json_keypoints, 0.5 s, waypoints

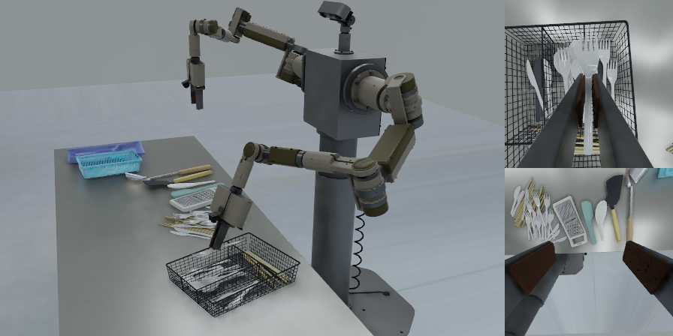R 426 -388 382, -1 -1 -100, -4 -100 1, 84. L 558 291 114, 41 10 -91, 24 -97 0, 7. Camera 952 1671 878, -33 -88 -34, -94 35 0
{"right": {"points": [427.2, -386.3, 502.0, 427.8, -335.8, 381.4, 423.8, -439.7, 382.6]}, "left": {"points": [508.0, 278.8, 222.7, 560.8, 277.5, 114.1, 554.3, 304.0, 114.0]}}

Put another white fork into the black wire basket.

{"right": {"points": [427.3, -386.3, 502.0, 427.9, -335.7, 381.3, 423.9, -439.6, 382.6]}, "left": {"points": [506.3, 328.3, 170.7, 558.9, 331.3, 62.1, 551.4, 355.1, 62.0]}}
